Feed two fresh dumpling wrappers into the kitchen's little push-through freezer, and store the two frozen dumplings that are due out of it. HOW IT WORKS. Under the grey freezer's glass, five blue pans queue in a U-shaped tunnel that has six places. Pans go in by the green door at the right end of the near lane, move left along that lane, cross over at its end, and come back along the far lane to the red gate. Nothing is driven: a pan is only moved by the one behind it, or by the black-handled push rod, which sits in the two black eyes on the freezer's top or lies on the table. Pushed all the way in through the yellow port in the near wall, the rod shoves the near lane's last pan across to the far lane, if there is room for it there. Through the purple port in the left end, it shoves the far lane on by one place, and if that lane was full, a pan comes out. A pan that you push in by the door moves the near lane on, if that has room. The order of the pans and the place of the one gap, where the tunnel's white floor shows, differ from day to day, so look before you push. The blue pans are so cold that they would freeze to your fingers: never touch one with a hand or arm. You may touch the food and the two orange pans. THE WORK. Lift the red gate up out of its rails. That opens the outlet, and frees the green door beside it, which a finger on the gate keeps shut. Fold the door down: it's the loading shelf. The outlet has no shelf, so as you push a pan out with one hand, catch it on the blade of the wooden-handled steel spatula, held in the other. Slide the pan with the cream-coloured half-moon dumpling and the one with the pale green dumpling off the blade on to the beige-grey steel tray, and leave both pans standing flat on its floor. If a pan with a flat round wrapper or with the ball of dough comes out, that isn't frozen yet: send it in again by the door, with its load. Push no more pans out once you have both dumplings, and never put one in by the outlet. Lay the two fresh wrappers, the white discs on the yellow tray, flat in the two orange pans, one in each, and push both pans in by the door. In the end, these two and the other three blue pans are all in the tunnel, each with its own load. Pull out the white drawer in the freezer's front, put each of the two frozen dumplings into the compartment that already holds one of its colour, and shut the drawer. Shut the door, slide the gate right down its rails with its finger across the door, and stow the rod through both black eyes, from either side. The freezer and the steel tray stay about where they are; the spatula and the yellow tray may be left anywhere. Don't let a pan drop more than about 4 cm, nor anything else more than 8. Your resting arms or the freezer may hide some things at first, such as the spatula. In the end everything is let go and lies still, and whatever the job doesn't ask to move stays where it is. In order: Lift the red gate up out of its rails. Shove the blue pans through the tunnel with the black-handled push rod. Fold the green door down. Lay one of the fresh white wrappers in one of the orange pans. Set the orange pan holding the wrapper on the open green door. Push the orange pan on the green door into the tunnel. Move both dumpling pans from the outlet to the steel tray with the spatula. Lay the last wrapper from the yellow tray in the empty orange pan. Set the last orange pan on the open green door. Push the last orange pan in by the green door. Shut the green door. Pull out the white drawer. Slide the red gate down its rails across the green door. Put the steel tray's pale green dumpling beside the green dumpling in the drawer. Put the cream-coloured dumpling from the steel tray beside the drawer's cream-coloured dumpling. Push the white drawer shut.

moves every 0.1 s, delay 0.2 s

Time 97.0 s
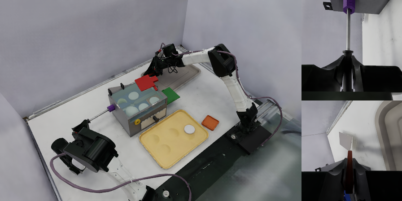C550 R495703474415551515552585509012 L428699385536503593506600494018

R544462509505495504490
R546462509505495504490
R547461510506494505490
R546460511506494505490
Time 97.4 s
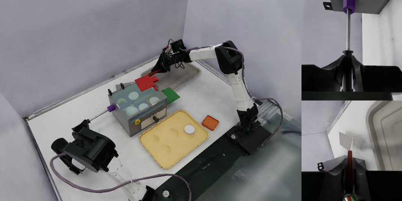C550 R506699479415551515553585509012 L428699385536503593506600494018

R544459510507493505490
R534464504506493504490
R534463503506493504490
R535461504507493504490
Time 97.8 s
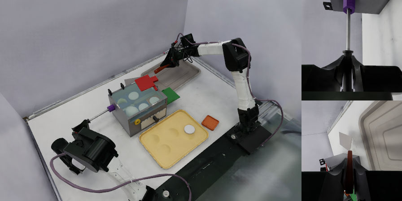C550 R520695486415551516553584510012 L428699385536503593506600494018

R540457508507493505490
R532456506508493506490
R535458508508494506490
R536462506507493505490
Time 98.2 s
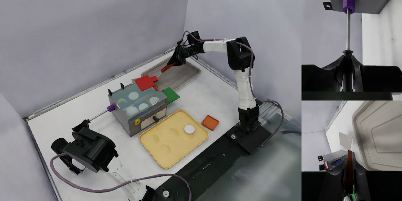C550 R530695489416553514554583510012 L428699385536503593506600494018

R540465506505492504490
R529467502505493505490
R533467498505493505490
R536471490504492505490
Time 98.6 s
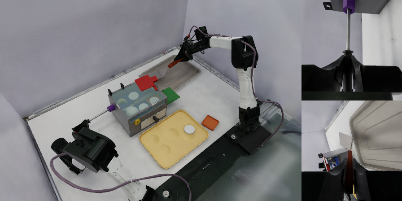C550 R540690495416553515554583513012 L428699385536503593506600494018

R536469486504491505490
R538468480504490506490
R541470475504491506490
R536471472504491507490
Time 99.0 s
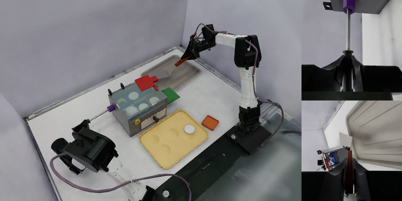C550 R551690496417554513555582513012 L428699385536503593506600494018

R530474462503489507490
R525480453502487507490
R508485454501488506490
R493486459502489506490
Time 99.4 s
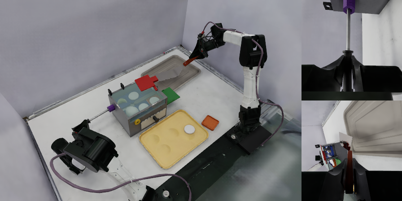C550 R562687493416553511555582518012 L428699385536503593506600494018

R483484469502492505490
R479483474503493505490
R483483480503495506490
R487484484502497505490
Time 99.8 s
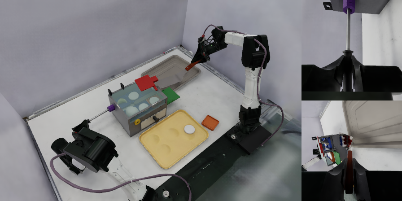C550 R562689485416554505554582521012 L428699385536503593506600494018

R491484487501498505490
R491484488501498505490
R491484487501498505490
R491485486501498505490
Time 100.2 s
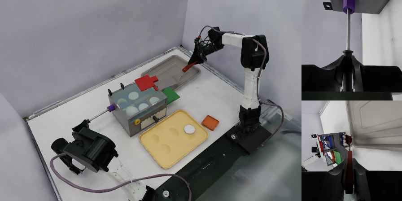C550 R558689482416553503552582524012 L428699385536503593506600494018

R491485486501498504490
R492485487501498504490
R495483488501498505490
R499483489500498505490
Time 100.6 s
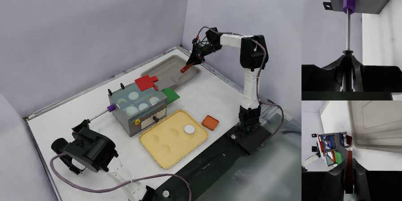C550 R555689481415553501552582525012 L428699385536503593506600494018

R502483490500499505490
R502483489500499505490
R502483489500499505490
R502484489500499505490
R502483490500499505490
R502483490500499505490
R502483490501499505490
R502483490500499505490
R502483490501499505490
R502482490501499505490
R502482490501499505490
R502482490500499505490
R502483490500499505490
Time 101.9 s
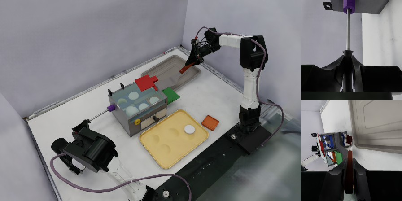C550 R554689480415553501551582525012 L428699385536503593506600494018

R499484490500498505490
R497484489500498505490
R497484489500498505490
R497484489500498505490
R498484489500498505490
R498484490501498505490
R499485491501498505490
R499486491500498505490
R499487491500498505490
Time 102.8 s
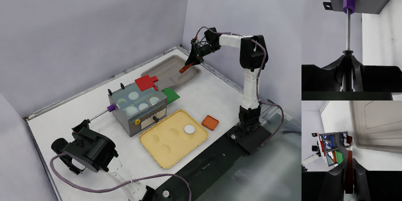C550 R553688480415553501551582525012 L428699385536503593506600494018

R499488491500498505490
R499488491500498505490
R499487490499498505490
R499487491499498505490
R499487491499498505490
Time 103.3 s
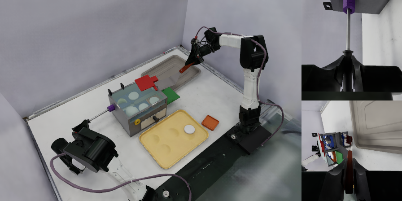C550 R553688480415553501551582526012 L428699385536503593506600494018

R499487491500498505490
R499487490500498505490
R499487491500498505490
R499481486499497507490
R499475482499497509490
R499475483499497509490
R499477485499497508490
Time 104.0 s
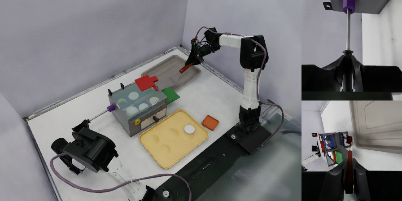C550 R553688479415552501551582525012 L428699385536503593506600494018

R498483491500497506490
R499490494500498504490
R499494496500498503490
R499496498
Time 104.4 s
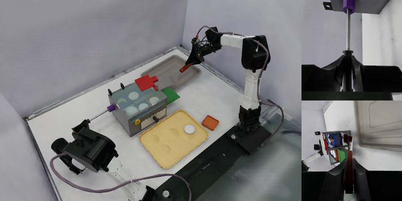C550 R553686478413550501549583526012 L428699385536503593506600494018

R499497499500499502490
R499497499
R499497499
R499497499
R499497499
R499497499
R499497499
R499497499
R499497499
R499497499
R499497498
R499498498
R499498498
R499498498
R499498498
R499498498
R500498498
R500498498
R500499498
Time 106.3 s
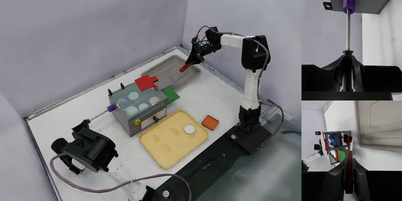C550 R553685478413550501548584526012 L428699385536503593506600494018

R500498497499499501490
R500497496498498502490
R500497496498498502490
R500498497
R500499498499499501490
R501501500499500499490
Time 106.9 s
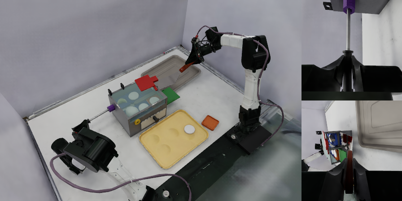C550 R553685478413549500547584526012 L428699385536503593506600494018

hold
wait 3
L503500505500501501490
L507499510
R501502500 L515501515
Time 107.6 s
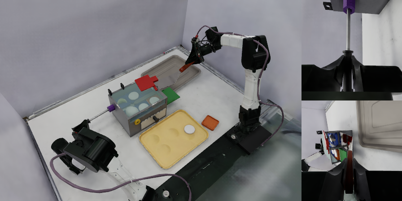C550 R553684477412548500547585526012 L428699385536503593506600494018

R501503500 L521503519499501500490
R501502500 L526503521
L526503521499500499490
L525501520500500499490
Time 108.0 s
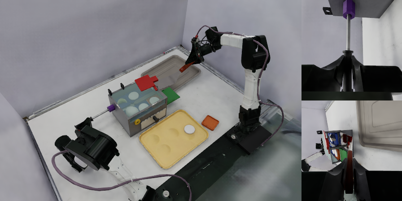C550 R553685477413549499547585525012 L432699388538503593505600494018

L525500520
L525500520500500498490
L524502519500500498490
L518501514
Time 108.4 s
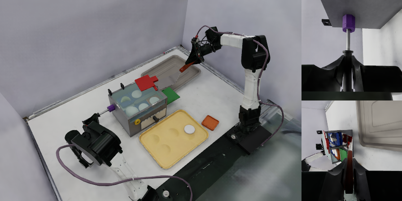C550 R553685477413549499547585525012 L439699395539503592505600494018

L516501513
L514501511501500500490
L514501511
L513501511
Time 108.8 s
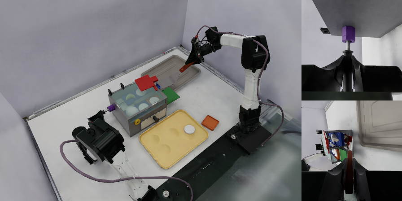C550 R553685477413549499547584526012 L444699399540503592507600493018

L511501509
L510501509501500502490
L509500509
L509499509
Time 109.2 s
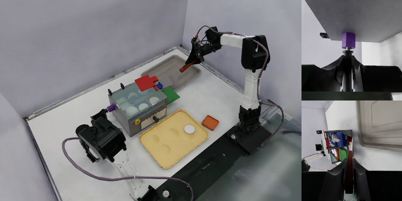C550 R553685477413549499547584526012 L447699401541503591508599493018

L507500506501501503490
L506501504501501503490
L506501504501501503490
L506500504
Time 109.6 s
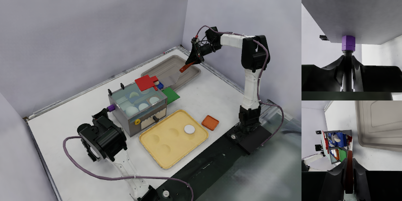C550 R553685477413549499548584526012 L448699402541503591507599493018

L506501504
L506501504
L506501504
L506501504
L506500504
L506501504
L506501504
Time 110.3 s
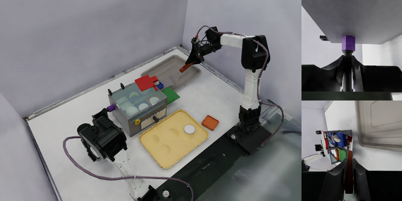C550 R553685477413549499548584526012 L448699402541503591506600494018

L505501504
L506501504
L506501504
L506501504
R505499503500499501490 L501501498501502501490
R510497506499499502490 L496501493
R517496510 L485502484501501502490
R523494512 L473503475501500501490
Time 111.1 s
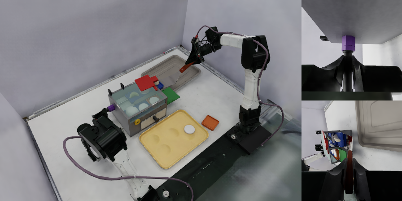C550 R553685478413550499548584526012 L448699402541503591505600494018

R519494507 L474504476
R522494499499504501490 L468504472501499500490
R525495491499510500490 L468504472501500500490
R521495489499509500490 L475504477
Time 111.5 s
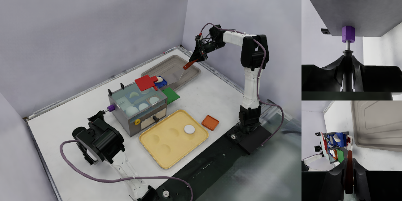C550 R560685483413550502549583526012 L443699397539503592504600495018

R524489484501514501490 L472504473501499500490
R526485485505518501490 L469504470501498500490
R522490485504516500490 L474504475
R523491490504519500490 L473500470501496501490
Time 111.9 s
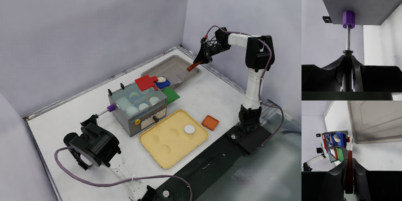C550 R566686479414550507551584518012 L435699391537502593503600496018

R523495499504521500490 L474498466502492502490
R521502498502519500490 L478497470501493501490
R523503502502522499490 L482498466499489495490
R524501507504524499490 L485499465496486489490
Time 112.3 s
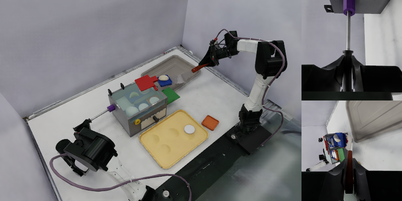C550 R573684474416549521552585511012 L428699384533502594501600498018

R528504507504528499490 L497498466494484482490
R531504509504530500490 L501493470493483479490
R531503512505531500490 L506492475492483476490
R531503514505532500490 L508496477491484473490
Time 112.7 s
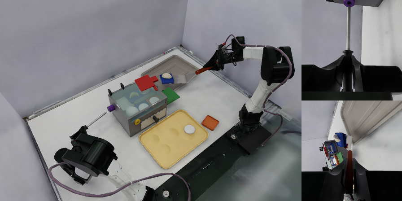C550 R580687472422551537554584498012 L427699375523502597510599495018

R532503514505532499490 L509501477490483471490
R533502514506532499490 L509505476490483469490
R535501515507532499490 L511508475489483468490
R536501515507533499490 L511510475489483468490
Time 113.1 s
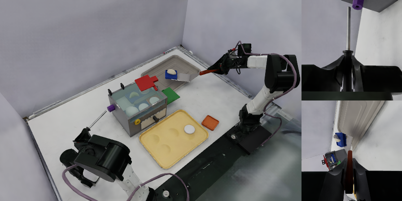C550 R587690472434552555552584483012 L432695370511506599529595491018

R532500515507530499490 L513512475489483467490
R528499515507528498490 L514514475488483466490
R520503516504521495490 L516515475488483466490
R514508516501515492490 L517516474488483465490
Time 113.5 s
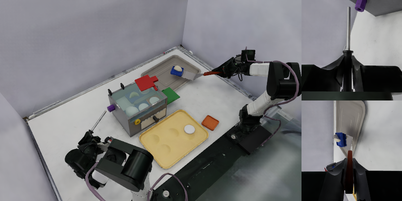C550 R594693472450553569547583470012 L437692365500512599551586489018

R508508516500510489490 L517513474489483466490
R503508515500506488490 L516512475489483467490
R502501516500505488490 L518513475489483467490
R503492519502505488490 L519513475489483467490
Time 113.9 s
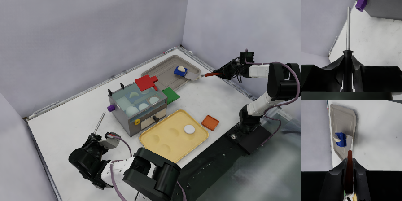C550 R597698473460558571548579462012 L442690359491521597570571491018

R503487520503505489490 L520511476490484467490
R503488518502505489490 L520508477490484467490
R503490515501505489490 L521504479491484469490
R503491514501505489490 L523503480491484470490
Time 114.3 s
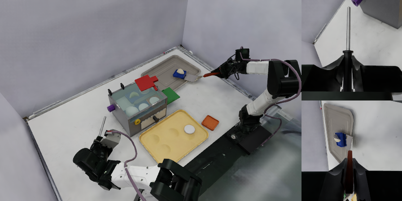C550 R595698475465564568553574459012 L448691353484532593586551497018

R504492513501505489490 L527503480492483470490
R505493513500505490490 L529503480492482470490
R505493512500505490490 L535506481493481471490
R505493512500505490490 L540509483493480472490
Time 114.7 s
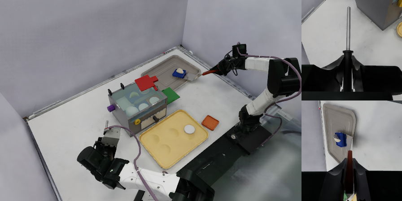C550 R592695477468567567557570457012 L456691348481543588595530506018

R506495510501505491490 L530509487495483478490
R507496509501505492490 L531513489495481480490
R508497509501505492490 L532517490496479482490
R507497510500505492490 L536520492496479483490
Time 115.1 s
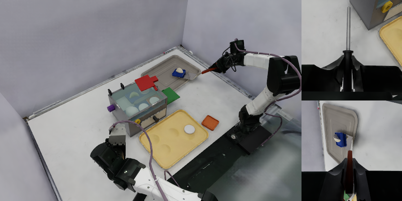C550 R591693478470570565559567456012 L467690345479549584598514517018

R506496510500505491490 L536519494499476488490
R506496510500505491490 L530516497500472492490
R507497509501505491490 L523518498500470494490
R508497508501505491490 L516512499502467497490
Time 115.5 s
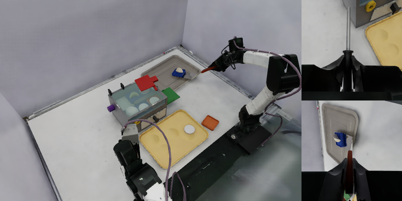C550 R590692479471571564561565455012 L483692346479552583597505522018

R508497508500505492490 L507505502505463500490
R507497509500505491490 L507501507507462502490
R508498508501505492490 L498498506508467502490
R511496506502505491490 L500490510512468502490
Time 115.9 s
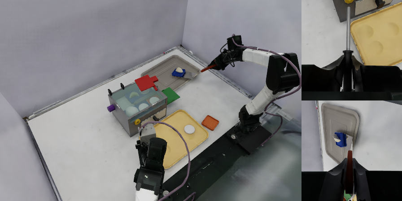C550 R589690479473573563563563454012 L499697347475556579596502528018

R515494505503504491490 L507483514517471500490
R516493504503504491490 L513481515517477500490
R518497497502503492490 L514488515513481501490
R521501491501501494490 L507490512513482501490
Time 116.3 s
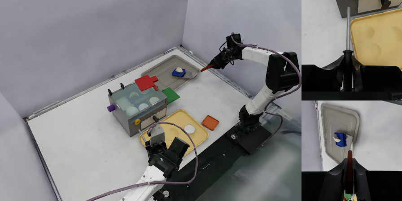C550 R589689480474574562564561453012 L506699349460554574589505545018

R524503487501501494490 L502486515513485500490
R528504485502502495490 L500485517512488500490
R527506484502501495490 L491488514510490502490
R525506484502501495490 L488490512508492503490
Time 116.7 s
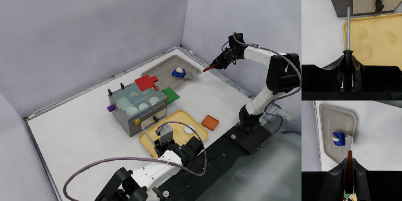C550 R592689478475575561564560452012 L512700351452551572584503554018

R525505485502501495490 L486490512507493503490
R524505486502501495490 L485490511506493503490
R523496488503500495490 L484491510505494504490
R520489491503500495490 L485492508504495505490
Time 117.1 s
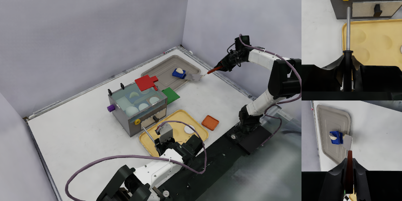C550 R598689473476575562564560452012 L512700354451550572582499557018

R517485494504500496490 L486493507504496505490
R514484496504500496490 L485495506503496506490
R513482499505500496490 L484496506502496506490
R511485504506502496490 L483498505502495506490
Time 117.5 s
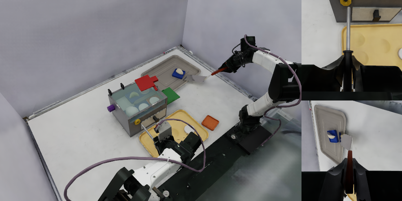C550 R603688469476576561564559451012 L511698356451548573582497557018

R510489508506503496490 L483499505501495506490
R508492508505503495490 L484500504501496505490
R508493508505503496490 L485500504501496505490
R508493508505503496490 L489502502499497503490
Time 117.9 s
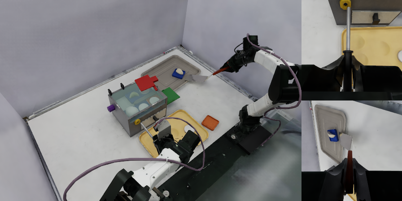C550 R604686468476576561564560452012 L510697357450547573582497558018

R509493509505503495490 L493505500498498501490
R508493509505503495490 L495507498497498500490
R508493509505503495490 L496507498497498500490
R508493509505503496490 L494505498498497501490
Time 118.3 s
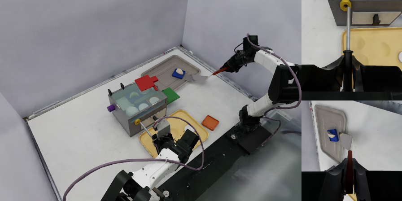C550 R604686468476576561564559452012 L509698358451548573582498557018

R509493509505503496490 L492504498498497501490
R509493509505503496490 L491504499499496502490
R508493508505503495490 L490503499499496502490
R508493509505503495490 L490502499499496503490
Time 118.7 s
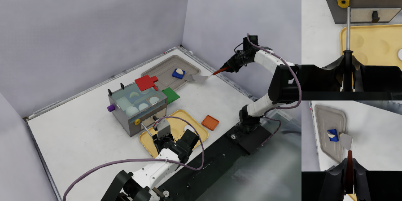C550 R604686468476576561564559452012 L510699358452550573583497556018

R508493509505503496490 L490502499499496503490
R509493509505503496490 L490502499499496503490
R509493509505503495490 L490502499499496503490
R508493509505503495490 L490502499499496503490
R508493509505503496490 L490502499500496503490
R509493509505503496490 L490502499500496503490
R509493509505503495490 L490502499500496503490
R508493508505503495490 L490502499500496503490
R509485506505502496490 L490502500500496503490
R509477504505502496490 L489501500501496504490
R510463502505501496490 L489501501501496504490
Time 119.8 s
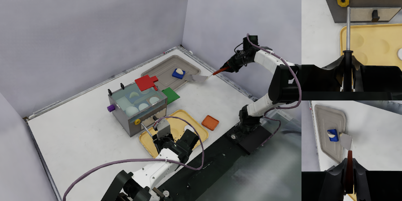C550 R604686468476576561564559452012 L511699358453550572583497556018

R511452501506501496490 L489500501501496504490
R510458500505500496490 L489500501501495504490
R505463499504497497490 L490501501501496504490
R500470499501493499490 L490500501501496504490
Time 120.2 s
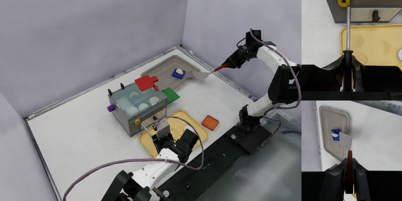C550 R605677469476575562564560452012 L510699358452550572582497557018

R490482505502486501490 L490500501502496504490
R482494513505481503490 L490500501502496504490
R475510514505477505490 L490500501502496504490
R472515515506476506490 L490500501501496504490
